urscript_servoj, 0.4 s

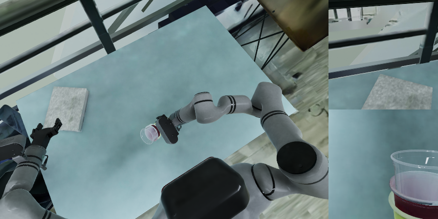R joints 38 96 -123 -109 -129 -79 150, 298 -52 68, 19 36 -91, 98 3 21, 57. L joints -24 -107 52 92 137 78 -153, 511 331 196, 77 -20 -60, -25 -97 1, 64. Camera 167 14 855, 24 -14 -96, -52 -86 0
servoj([0.6551, 1.6837, -2.1511, -1.9014, -2.2524, -1.3753, 2.6245]) # right
rq_move(30) # right
servoj([-0.4207, -1.8645, 0.9038, 1.6099, 2.3988, 1.3655, -2.6617]) # left
rq_move(0) # left

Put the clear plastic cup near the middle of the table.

servoj([0.3666, 1.6760, -2.1520, -2.0142, -2.3690, -1.1775, 2.6433]) # right
rq_move(46) # right
servoj([-0.4411, -1.8712, 0.9636, 1.7275, 2.4263, 1.5074, -2.7491]) # left
rq_move(161) # left
